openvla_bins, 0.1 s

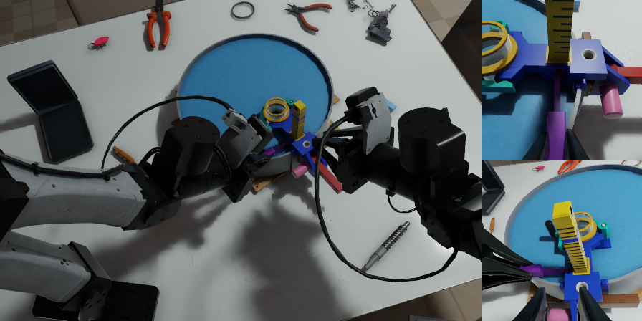R 131 -30 674, -63 -35 70, 76 -45 47, 23. L 36 -6 743, 73 -21 65, 58 69 -43, 12. Camera 737, -7 -47 -88

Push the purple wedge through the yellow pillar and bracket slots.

128 128 128 128 128 128 58 128 128 128 128 128 128 0
